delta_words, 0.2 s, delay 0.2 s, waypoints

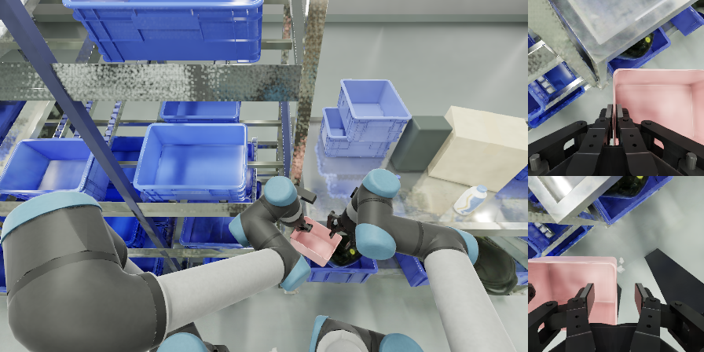R 240 743 393, -10 99 3, 80 10 -60, 45. L 113 776 457, 26 95 20, 80 -9 -59, 3. Camera 946, 0 75 66, 100 0 0

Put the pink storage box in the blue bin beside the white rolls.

R right 3 up 16 away 1 tipaway 0 close 1 L right 0 tipaway 0 close 3
